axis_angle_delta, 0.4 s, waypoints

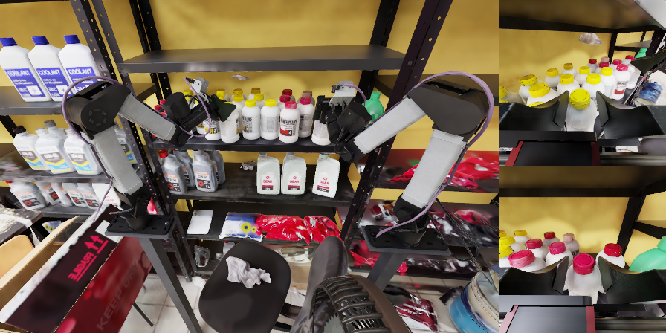R 375 -214 151, 94 1 34, 1 -100 0, 63. L 371 156 157, 69 -66 30, -68 -73 -3, 57. Camera -416 -8 443, 80 9 -59, 9 -100 -3

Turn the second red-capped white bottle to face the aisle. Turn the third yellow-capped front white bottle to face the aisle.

right position: -0.5 -0.1 0.2; rotation: 0.42 0.91 -0.01 0.6; gripper: 6.4
left position: -0.2 0.0 -0.4; rotation: -0.10 0.99 -0.04 1.6; gripper: 5.7
